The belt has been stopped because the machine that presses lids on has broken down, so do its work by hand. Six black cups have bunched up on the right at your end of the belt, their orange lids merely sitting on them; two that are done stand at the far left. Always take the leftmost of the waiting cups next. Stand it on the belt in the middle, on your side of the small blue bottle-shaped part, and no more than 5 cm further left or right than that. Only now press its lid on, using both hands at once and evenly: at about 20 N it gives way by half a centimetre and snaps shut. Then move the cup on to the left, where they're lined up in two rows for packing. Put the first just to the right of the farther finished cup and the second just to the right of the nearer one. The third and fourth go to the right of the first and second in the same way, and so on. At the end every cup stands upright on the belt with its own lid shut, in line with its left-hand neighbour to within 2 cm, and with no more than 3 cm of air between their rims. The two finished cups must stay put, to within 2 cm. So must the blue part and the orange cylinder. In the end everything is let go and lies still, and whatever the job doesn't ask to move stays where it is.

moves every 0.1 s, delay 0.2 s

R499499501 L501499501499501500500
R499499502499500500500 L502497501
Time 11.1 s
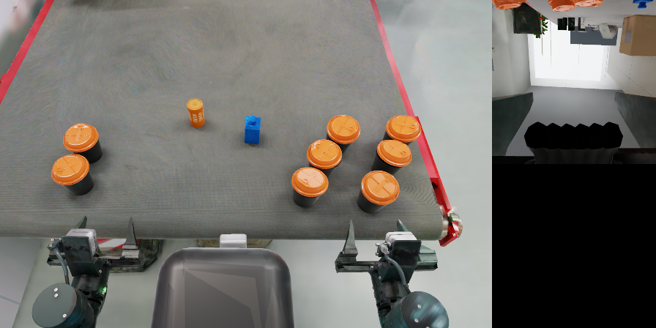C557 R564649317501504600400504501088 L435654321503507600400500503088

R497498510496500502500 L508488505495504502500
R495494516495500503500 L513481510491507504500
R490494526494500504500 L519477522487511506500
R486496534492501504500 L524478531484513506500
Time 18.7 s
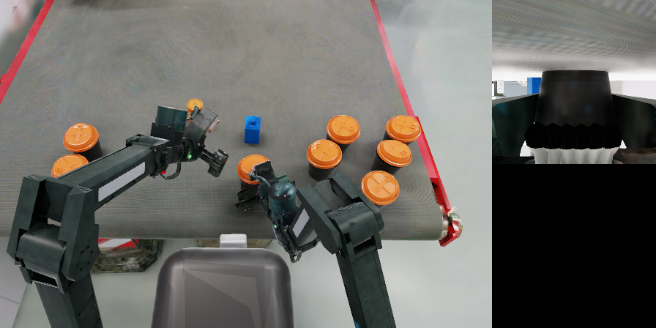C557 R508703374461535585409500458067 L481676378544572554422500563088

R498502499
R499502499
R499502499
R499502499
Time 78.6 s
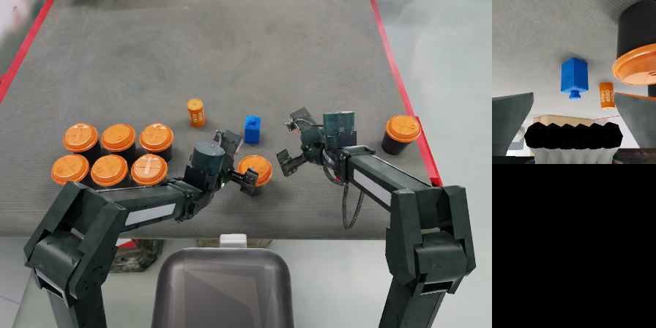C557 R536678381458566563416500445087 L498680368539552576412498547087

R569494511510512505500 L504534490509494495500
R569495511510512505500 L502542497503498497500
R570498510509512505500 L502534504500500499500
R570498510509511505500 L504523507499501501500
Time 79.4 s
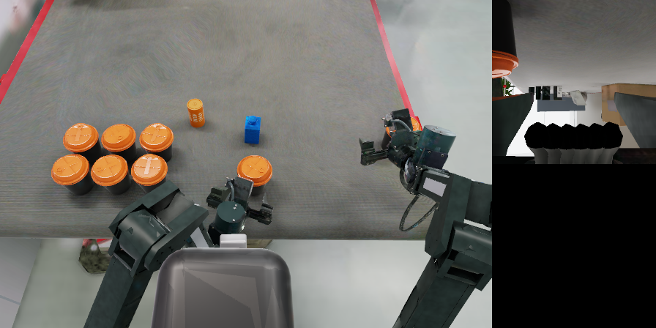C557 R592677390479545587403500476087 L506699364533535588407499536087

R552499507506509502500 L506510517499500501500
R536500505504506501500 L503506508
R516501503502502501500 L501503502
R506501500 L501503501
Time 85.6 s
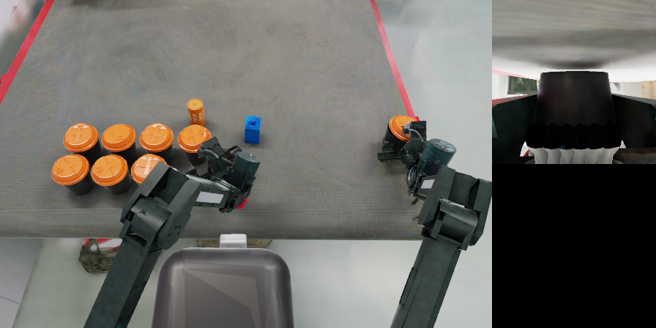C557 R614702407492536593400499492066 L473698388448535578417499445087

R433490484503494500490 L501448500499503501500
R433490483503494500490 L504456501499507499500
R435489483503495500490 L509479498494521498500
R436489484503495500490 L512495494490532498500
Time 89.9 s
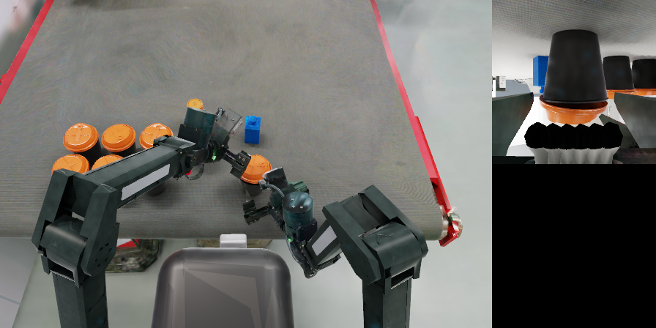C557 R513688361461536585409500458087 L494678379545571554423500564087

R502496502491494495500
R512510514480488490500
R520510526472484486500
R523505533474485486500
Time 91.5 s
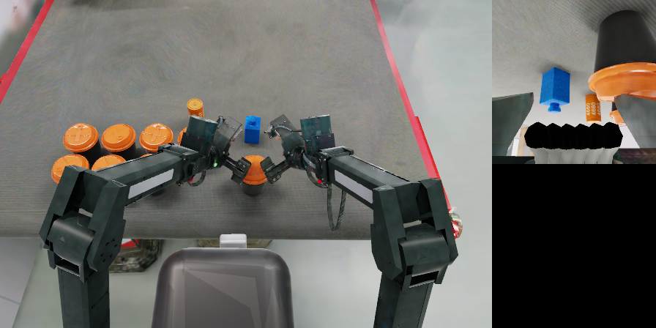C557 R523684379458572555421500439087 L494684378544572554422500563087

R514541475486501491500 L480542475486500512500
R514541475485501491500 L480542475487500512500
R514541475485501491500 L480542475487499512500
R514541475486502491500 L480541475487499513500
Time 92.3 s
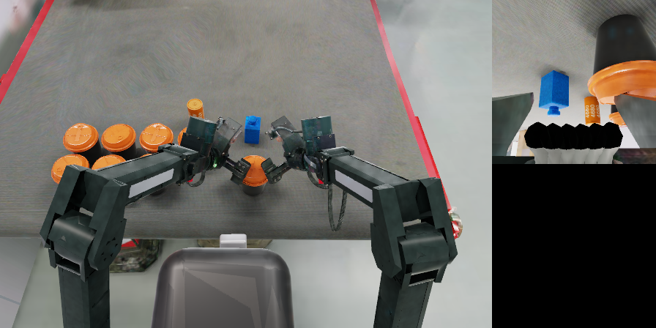C557 R523685378457572554421499439087 L494685378544573553422501563087

R514541475486502490500 L479541475487499513500
R514541475486502490500 L479541475487499513500
R514541475486502490500 L480542475487499513500
R507523486492501495500 L488522486493499507500
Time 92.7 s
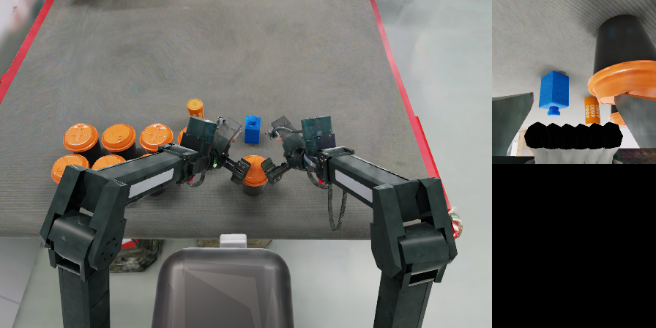C557 R523685378457572554421499439087 L494685378544573553422501563087

R500504497498500499500 L497502498499499501500
R500490500500501500500 L499491503502498500500
R499475504502501501500 L501479507504497498500
R510472499506505504500 L505474499512491493500
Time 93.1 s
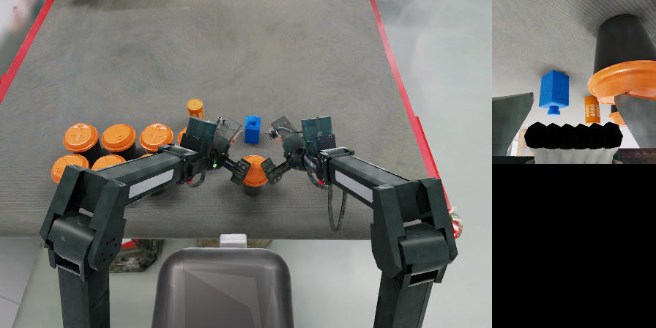C557 R523685378457572554421499439087 L494685378544572553422501563087

R522475495510509506500 L511473490519486487500
R542481481512515507500 L518482471525481484500
R554479472515518508500 L520485459529477482500
R553480473515518507500 L517501465524482485500
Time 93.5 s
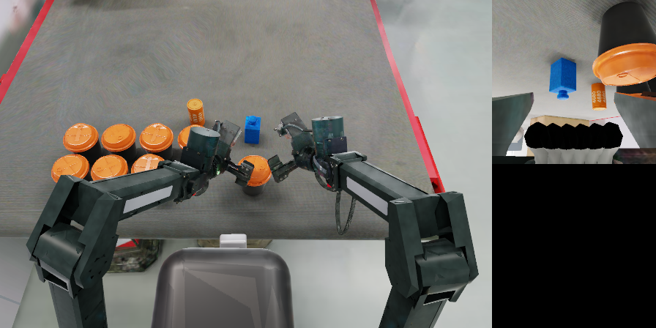C557 R529677375459566563416500445087 L496680373541560568415499552087

R546485477514516506500 L513514476518488489500
R527493486508509504500 L503533490509493495500
R514496494504504501500 L502541496504498498500
R504497499 L501531504501500499500
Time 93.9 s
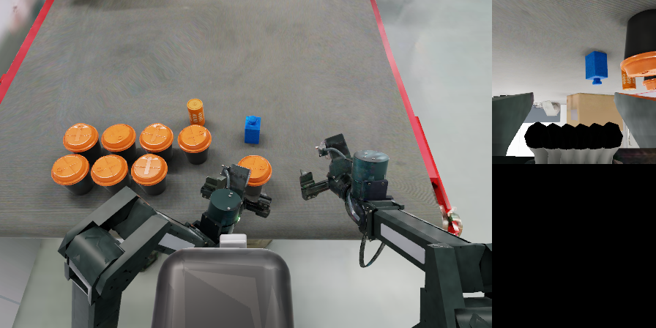C557 R548673364469553579407500464087 L504687360534537587407499537087

R501498500 L502520508500500500500
R501497502 L508511521
R501497502 L511513528500501500500
R501497502 L510512530
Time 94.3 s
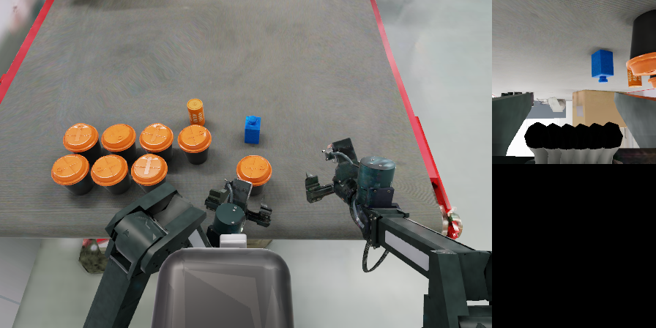C557 R550673362471552581406500466087 L505699362533536587406499535087

R501497502 L509512527
R500497502 L506507517500500501500
R500498501 L502503508
L500501503
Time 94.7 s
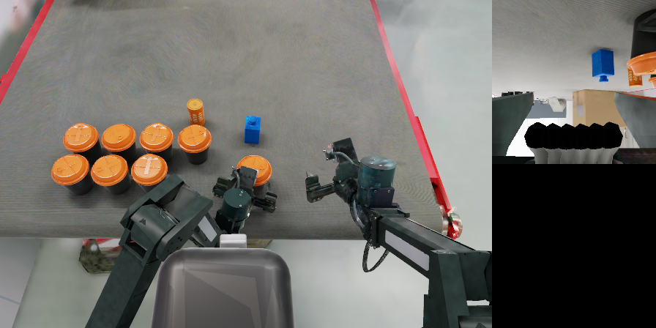C557 R550673363471551581406500466087 L509703373533536587406500535087

hold
L499502499
L498501499
hold
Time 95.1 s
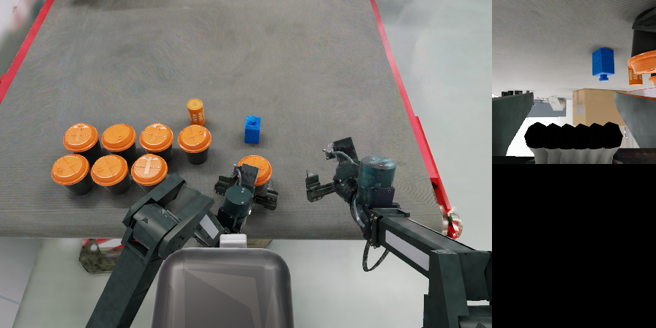C557 R550672363471551581406500466087 L509703374533536587406500535087

hold
hold
hold
hold
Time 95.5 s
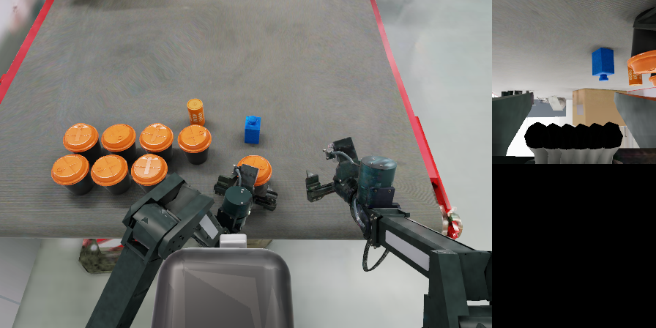C557 R550672363471551581406500466087 L509704374533536587406499535087

L500499501501500499470
L501499501501500499470
L501499500501500500482
L501500500500500500490
L500501500500500500490
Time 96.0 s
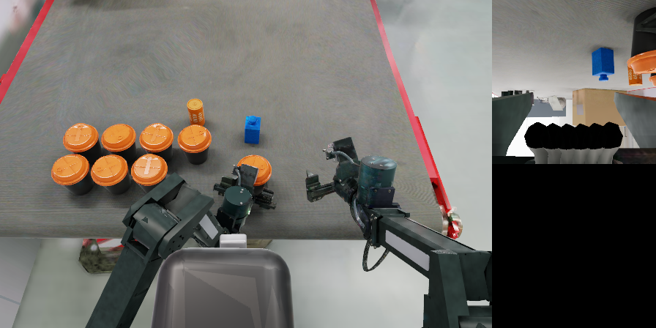C557 R550672363471551581406500466087 L509703374533535588406499535067

L500501500500500500490
hold
L500502499
L498495499499499501490
L496489500
L482484501500493499490
L470480503502488497490
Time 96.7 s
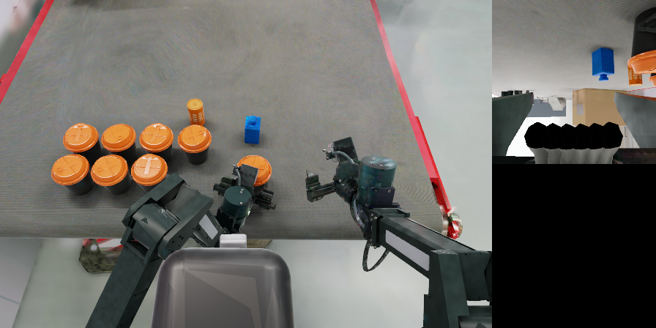C557 R550672363471551581406500466087 L509703374532536587406499535067

L446487504502480498490
L432491503502475498490
L425495502502473499490
L426494501502473499490
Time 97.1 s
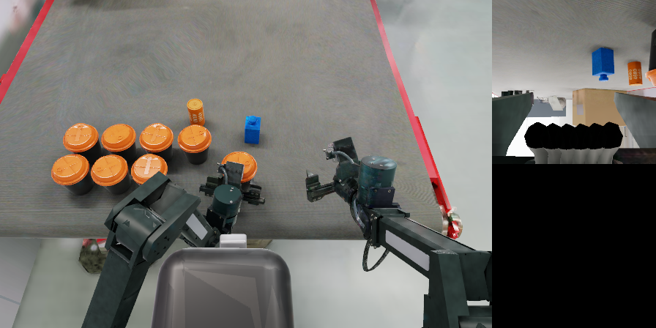C557 R550672363471551581406500466087 L495699373518536592402499520067

L439497501502478498490
L452501501502483498490
L475508500502491499490
L490514500501497500490
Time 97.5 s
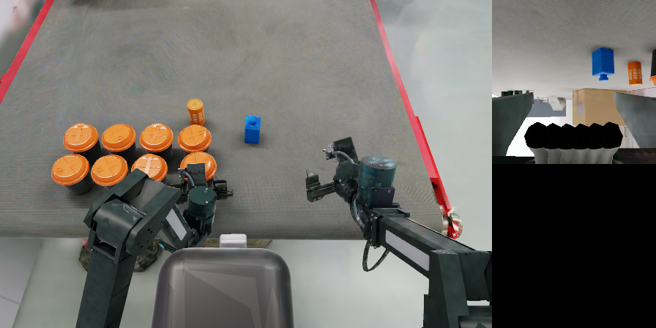C557 R550672363471551581406500466087 L469699373490535593401499489067

L498511500
L500504500500500500490
hold
hold
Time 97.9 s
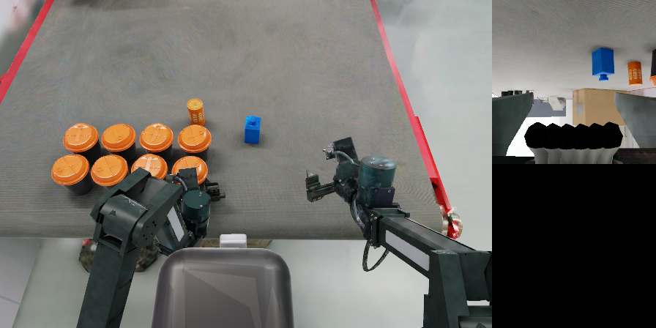C557 R550672363471551581406500466087 L465704373485535593401499485067

hold
hold
L499501500500500500522
L499501500500500500522
L499501500500500500514
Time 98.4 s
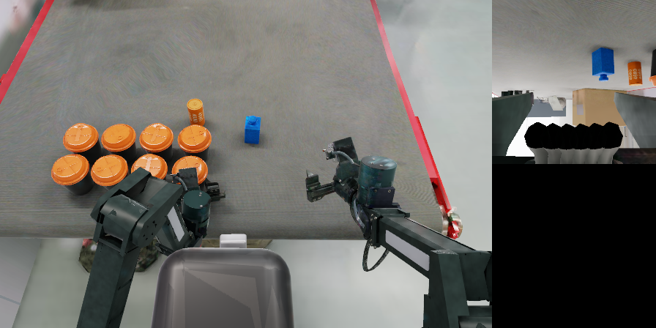C557 R550672363471551581406500466087 L465704373485535593401499485070

hold
hold
hold
hold
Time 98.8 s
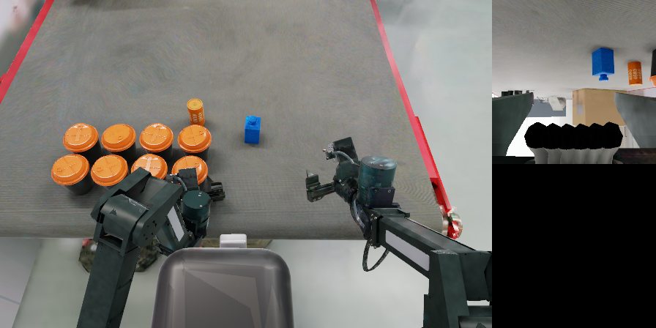C557 R550672363471551581406500466087 L465704373485535593401499484087

L500496495501499499500
L500493490501498499500
L502488476
L505485465
L504482470499499500500
L502480481498499501500
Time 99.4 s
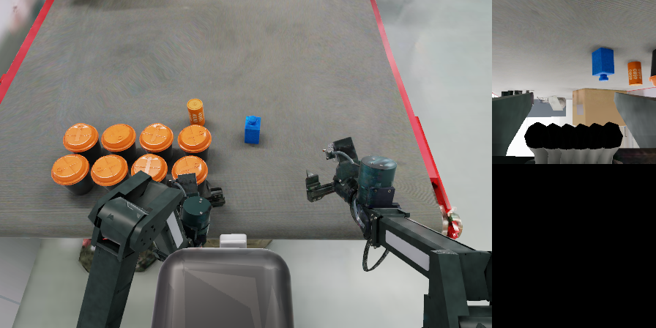C557 R550672363471551581406500466087 L465702366485535592401498484087

L499466491
L498454495
L498452492500498500500
L499461485500498500500
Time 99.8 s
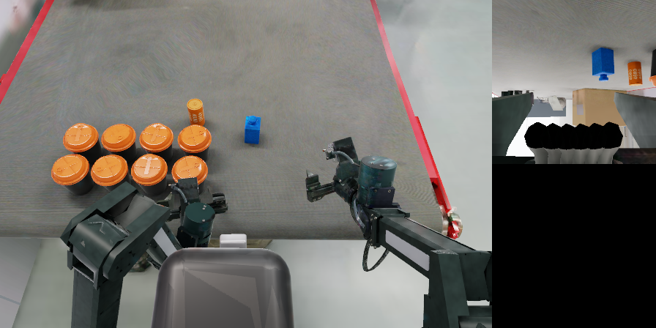C557 R550672363471551581406500466087 L467690359485536592401498485087

L501480488
L502492494500500500500
L500499498
L500498499
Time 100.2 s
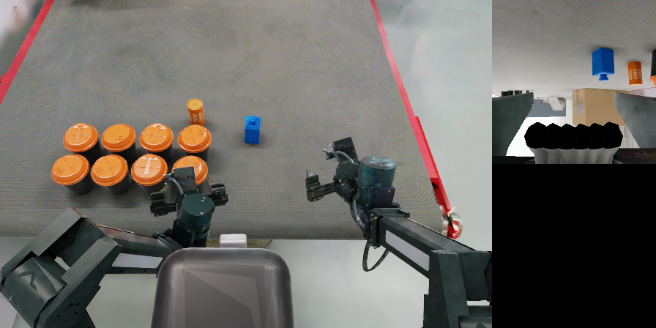C557 R550672363471551581406500466087 L468677356485535592401499485087

L500497500
L500497500
L501497501
L501497501
L501498501
hold
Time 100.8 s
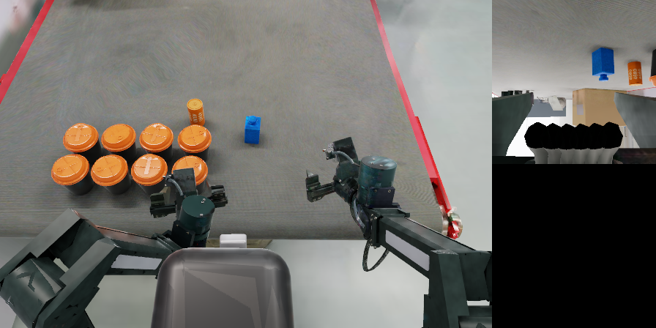C557 R550672363471551581406500466087 L468677355485535592401498485087

hold
hold
hold
hold
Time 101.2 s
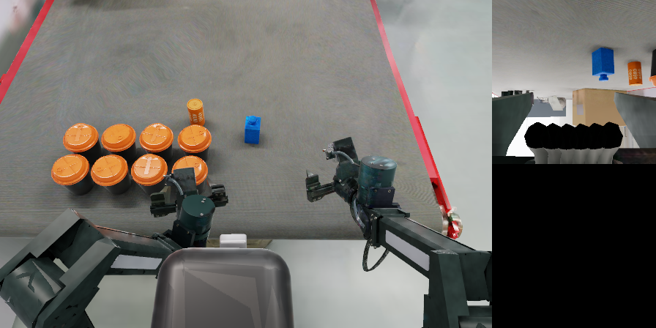C557 R550672363471551581406500466087 L468677356485535592401499485087

hold
hold
hold
hold
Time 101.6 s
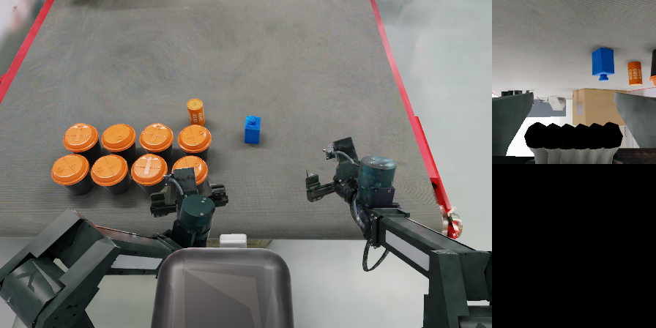C557 R550672363471551581406500466087 L468677356485535592401499485087

hold
hold
hold
hold
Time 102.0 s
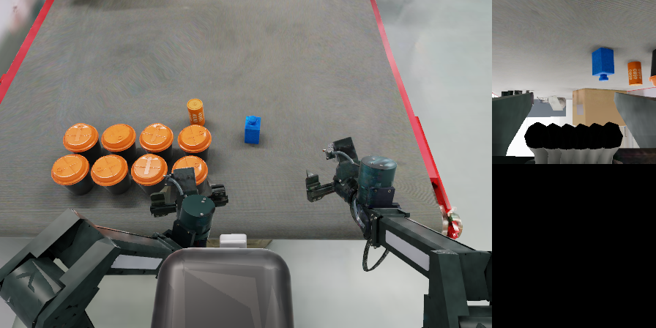C557 R550672363471551581406500466087 L468677356485535592401499485087

done
